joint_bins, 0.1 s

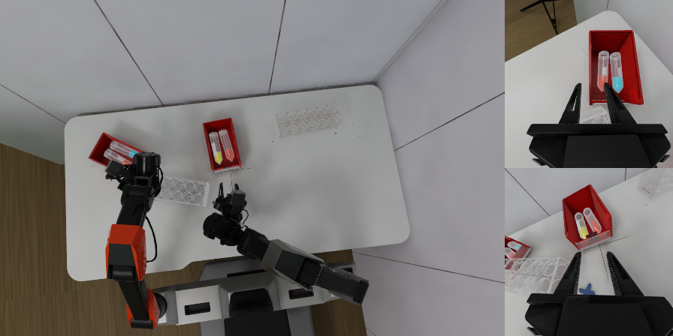R joints 58 133 -78 -10 -51 57, 370 28 70, 91 -2 -40, -15 -94 -29, 42. L joints -11 125 -92 34 46 -58, 452 359 95, 41 67 -62, 85 -53 -1, 38. Camera 223 -9 1245, 17 -4 -98, -12 -99 2

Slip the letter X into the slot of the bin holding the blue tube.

127 128 116 151 137 145 110 128 128 128 128 128 128 95
